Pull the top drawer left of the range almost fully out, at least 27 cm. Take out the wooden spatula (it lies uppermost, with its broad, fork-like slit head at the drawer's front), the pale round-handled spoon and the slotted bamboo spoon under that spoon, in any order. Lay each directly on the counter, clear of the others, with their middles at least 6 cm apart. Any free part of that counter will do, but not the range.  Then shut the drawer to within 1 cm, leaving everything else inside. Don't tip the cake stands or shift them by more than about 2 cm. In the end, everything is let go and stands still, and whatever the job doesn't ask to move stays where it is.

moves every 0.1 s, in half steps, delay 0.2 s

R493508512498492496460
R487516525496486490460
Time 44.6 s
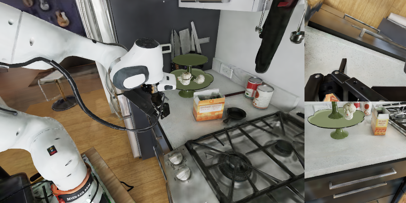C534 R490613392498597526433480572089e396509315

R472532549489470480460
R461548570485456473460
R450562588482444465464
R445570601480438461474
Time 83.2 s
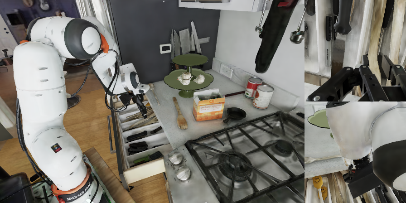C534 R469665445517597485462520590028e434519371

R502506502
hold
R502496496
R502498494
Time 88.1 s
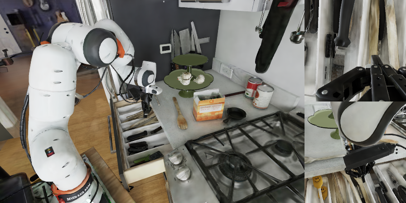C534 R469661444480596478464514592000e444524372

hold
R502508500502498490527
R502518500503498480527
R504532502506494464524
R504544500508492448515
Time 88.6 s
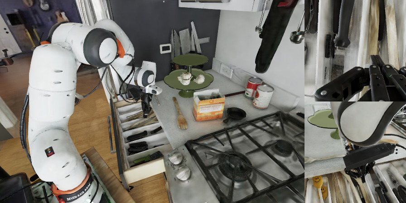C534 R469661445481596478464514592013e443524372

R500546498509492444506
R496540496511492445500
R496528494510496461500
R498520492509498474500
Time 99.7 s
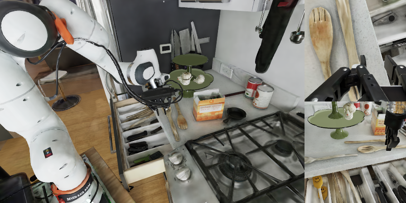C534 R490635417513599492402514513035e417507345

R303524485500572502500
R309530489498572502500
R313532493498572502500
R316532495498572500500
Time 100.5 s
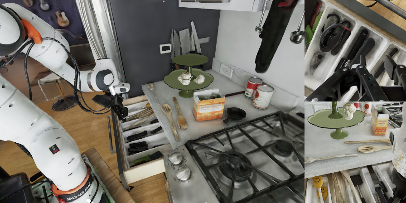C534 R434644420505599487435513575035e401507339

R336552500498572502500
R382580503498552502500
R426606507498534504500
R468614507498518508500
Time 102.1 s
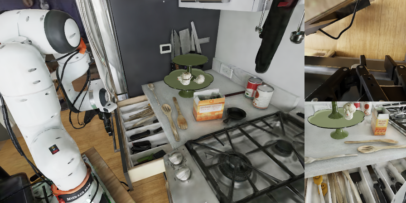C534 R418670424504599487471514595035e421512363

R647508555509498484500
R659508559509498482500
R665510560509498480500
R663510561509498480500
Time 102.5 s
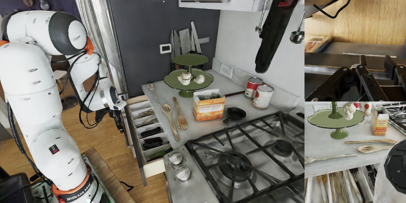C534 R438670430513599492471511595035e427514365

R659510559509498480500
R643512553507498484500
R626512550505498486500
R602514545503498488500
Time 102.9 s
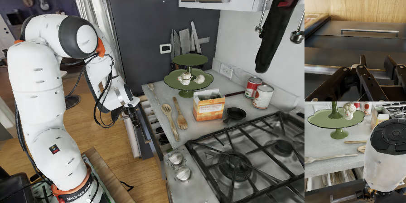C534 R462670437523597497472509595035e434517368

R584514540504498490500
R562514535504498492500
R545514530502498494500
R525514523
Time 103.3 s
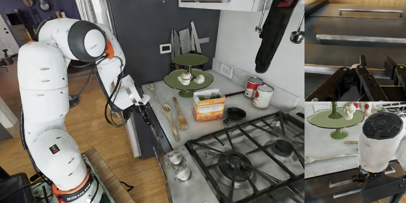C534 R477671441529596500472509595035e438520370

R511512518
R505510514
R505508512
R504508510
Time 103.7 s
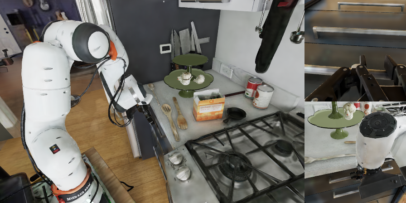C534 R480671442530595500471509595035e439522371

R504508510
R504508510
R504506508
R504504506
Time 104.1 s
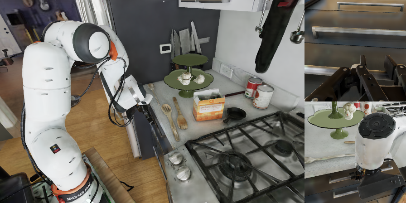C534 R480672443530595500471509595035e440522372

R504500502
R504498500
R504496500
R504496500
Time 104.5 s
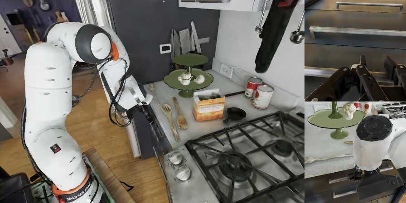C534 R480673444530595500471509595035e440523373

R504496500
R504496500
R504496500
R504496500
R504496500
R490486494500500500540
R478478491500500500540
R451462482500500500540
R429446471500502500540
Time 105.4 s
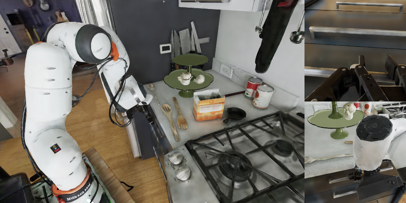C534 R480672444530595500471509595047e439522373

R418442464500502500533
R412448454498504502524
R428466451494504502515
R446484452494504502507
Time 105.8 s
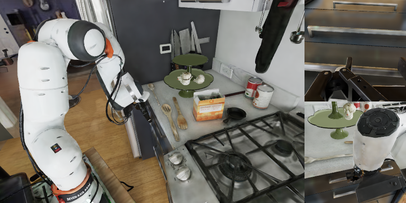C534 R474665446531595504470506595083e435519370

R460496456492504502500
R466504460494504504500
R468506463494504504500
R468504465494504504500
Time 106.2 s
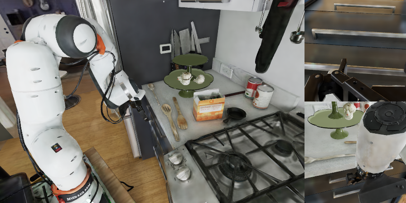C534 R471663444532595503470507595089e432516367

R473502473494504502500
R481498483
R490496492
R498496498
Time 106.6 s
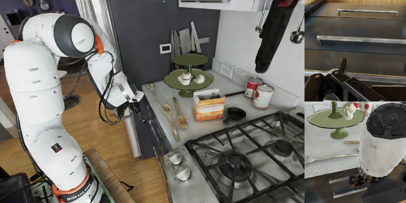C534 R467664440530595500472509595089e431516366

hold
hold
R502502502
R502502502
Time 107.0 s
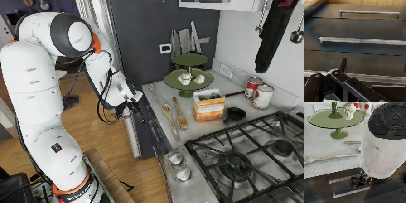C534 R467663439531595500472509596089e430515365

R502502502
R502502502
R502502502
R502502502
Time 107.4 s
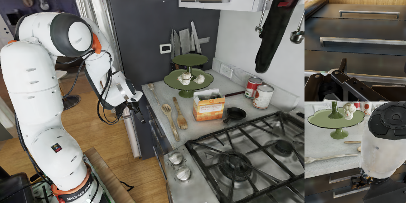C534 R467663439531595500472509596089e430515365

R502502502
R502502502
R502502504
R502502502
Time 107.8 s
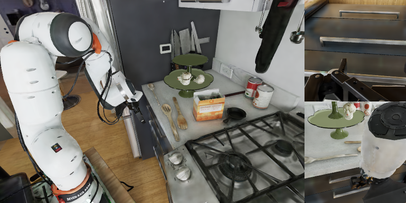C534 R467663439531595500472509596089e430515365

R502502502
R502502502
R502502504
R500502504
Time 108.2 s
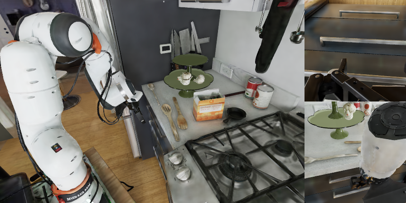C534 R467663439531595500472509596089e430515365

R500502504
R500502504
R500504502
done
